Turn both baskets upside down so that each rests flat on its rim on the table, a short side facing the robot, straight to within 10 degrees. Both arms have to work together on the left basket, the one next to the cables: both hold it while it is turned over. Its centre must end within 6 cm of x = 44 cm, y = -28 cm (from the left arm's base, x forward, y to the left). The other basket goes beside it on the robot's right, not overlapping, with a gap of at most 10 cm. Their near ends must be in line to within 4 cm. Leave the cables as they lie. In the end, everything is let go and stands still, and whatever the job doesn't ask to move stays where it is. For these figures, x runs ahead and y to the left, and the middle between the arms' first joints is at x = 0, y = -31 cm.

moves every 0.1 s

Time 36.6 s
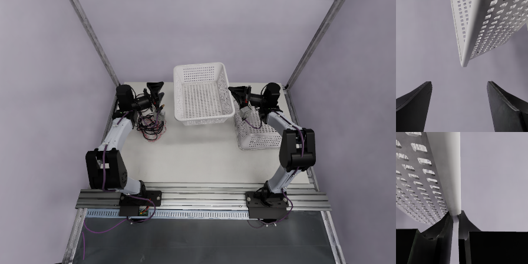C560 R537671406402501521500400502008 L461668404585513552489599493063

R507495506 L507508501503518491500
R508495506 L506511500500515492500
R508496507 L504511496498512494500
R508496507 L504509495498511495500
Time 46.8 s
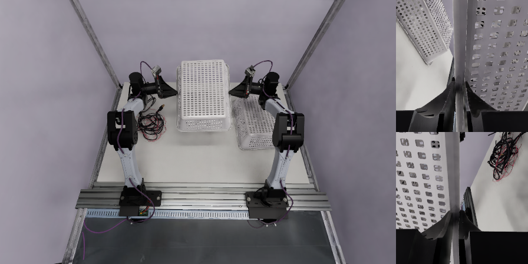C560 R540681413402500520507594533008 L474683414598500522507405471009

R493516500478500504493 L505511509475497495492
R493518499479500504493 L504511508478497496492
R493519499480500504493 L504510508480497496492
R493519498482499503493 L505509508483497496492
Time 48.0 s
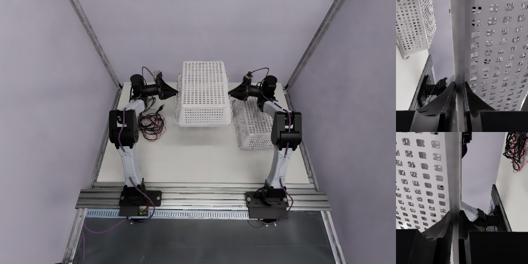C560 R540684414402500521500600501008 L474685416597500523500400499008

R493512495496498500493 L505510504497498500493
R493512495496499500493 L505510504497498500493
R493512495496499500493 L505510504497498500493
R493512496496499500493 L505510504497498500493
R493512496496499500493 L504510504497498500493
R493512496496498500493 L504509504497498500493
R493511495496498500493 L504508503497498500493
R493510495497498500493 L504507503
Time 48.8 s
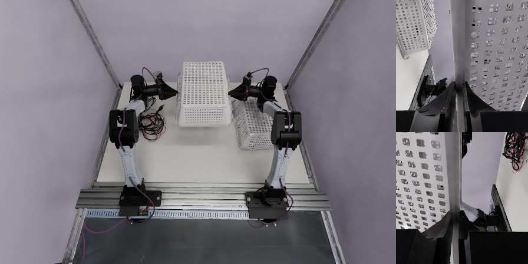C560 R540685415402500521500600501008 L474686416597500524500400500008

R493509495497498500493 L504505503
R493509495497498500493 L504505503
R493509495497499500493 L504505502
R493509495497499500493 L504505502
R493509495497498500493 L504505502
R493509494497498500493 L504505502
R493508494497498500493 L504505502
R493508495497498500493 L504504502
R493508495 L504503502
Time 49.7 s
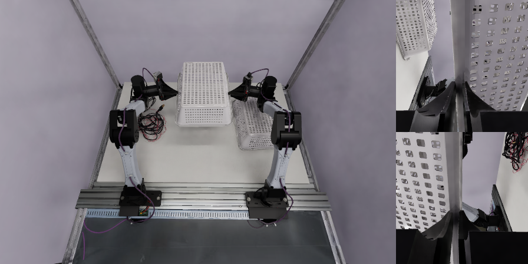C560 R540685415402500522500600500008 L475686417597500525500400501008

R492508494 L503502502
R491507494 L502502501
R491507494 L502502500
R491507494 L501502500
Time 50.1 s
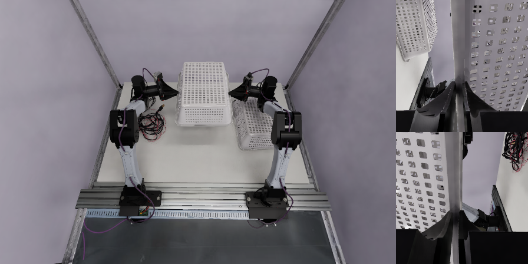C560 R540685415402500522500600500008 L475687417597500526500400501008

R491507494 L501502500
R492507494 L501501500
R492507494 L502501499
R496507493498498500533 L501501499
R499507493498498500533
R510505490498498500529
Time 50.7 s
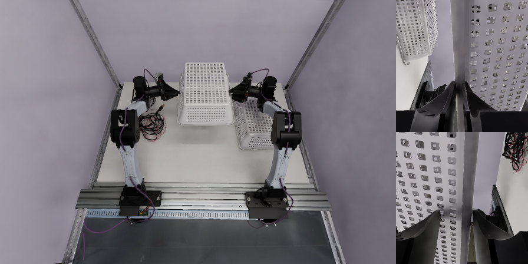C560 R540686415402500522500600500039 L476689418596501528500400504008

R521503487 L497496496501503500493
R533499481498502500500 L495492495503503500493
R542493477499506500500 L495493496504503501493
R536489480501506500500 L495492496504503501493
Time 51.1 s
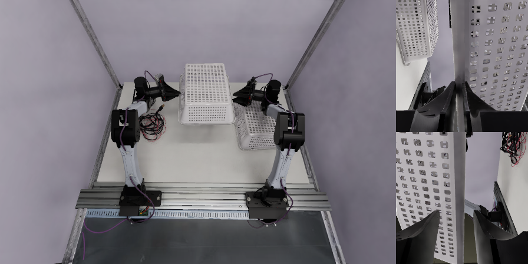C560 R548688411403501524500600494040 L477690419596502529500400506008

R532480479504510500500 L495497497504503502493
R526480477504514499500 L496500499505503503493
R525483473501519500500 L497505501506503505493
R528481476502524499500 L497509502506503506493
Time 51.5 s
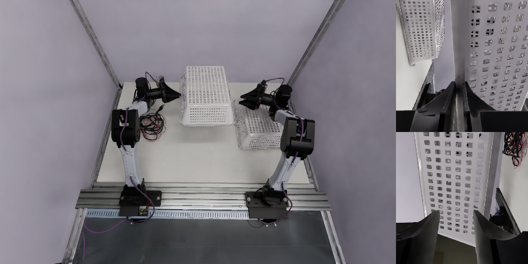C560 R555683403406501535499600495040 L477695420595506530504400508008

R532481480503528499500 L497510502506503508493
R532483483502530499500 L497510501507504508493
R530486485502530499500 L496508498507505508493
R529487487502530498500 L496508496507506508493
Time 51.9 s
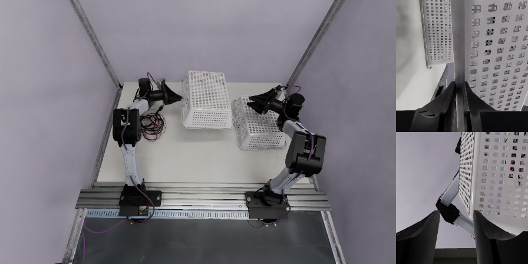C560 R563676396418500558499600499040 L478703421593516531514401509008

R527486491502530496500 L496507492506507507493
R526486495502530495500 L496505490506508506493
R523486499503529493500 L496503488506509505493
R523490502502529491500 L496501487506510505493
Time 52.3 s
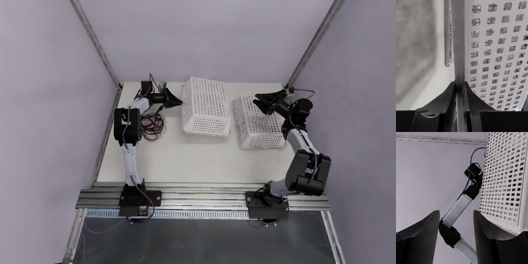C560 R568666393435498576504600506040 L478711420592528529526404509008

R524494501501529489500 L496501487506510503493
R525497499500529488500 L496502487506510501493
R527500495499529487500 L496508489506509499493
R527502492498529487500 L496512492506508497493
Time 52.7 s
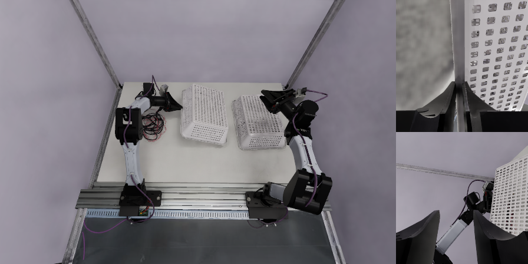C560 R574658391456498590516598510040 L477719417590535526534406507008

R527505489497528486500 L495516494506507496506
R527508486496528485500 L494523495504506497500
R529512482494528485500 L492532495502505499500
R531513479494528484500 L490536495500504502500
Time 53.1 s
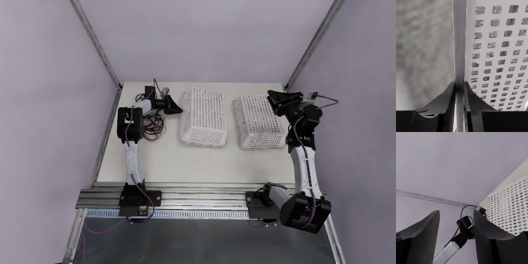C560 R579653385479499598530595508040 L477728416590536523537407503009

R533516475493528484500 L489533496501503504500
R534518473492528484500 L488529497502502506500
R534521470490527484500 L488521499503502506500
R535524467489527484500 L489517501504502505500
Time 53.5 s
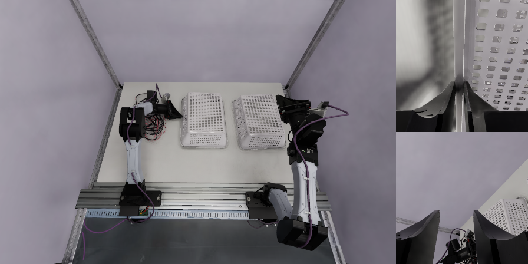C560 R586651375502500600543590499040 L476739415587544522544410505010

R534526468488525485500 L491510501503502503490
R532526469488524486500 L492504502504502501490
R527526477488519488500 L493498503504502500514
R522524483489515491500 L493494504504502499509
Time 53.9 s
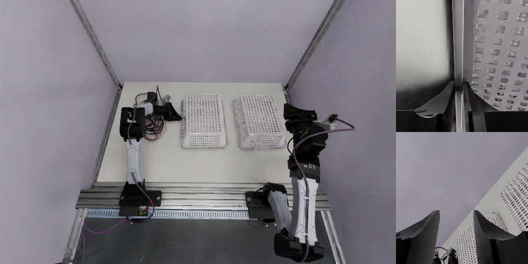C560 R593651365522501598552585488040 L475742414586547521547412504014

R517524493490510494500 L491492504504502501507
R512520497492507496500 L487495504503501504500
R508515499494504496500 L483490504504501508500
R506513500495503497500 L480484504504501510500
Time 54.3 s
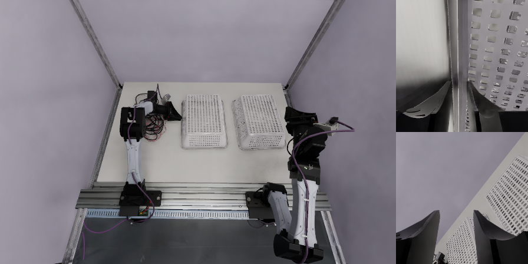C560 R595654363527505596553583481040 L474742414584551520551414504017

R505512501496502497500 L480471503504501509500
R505511501497502498500 L480457502505501508500
R504510501497502498500 L481443499505502506517
R504511501497502498500 L482429498506502502517
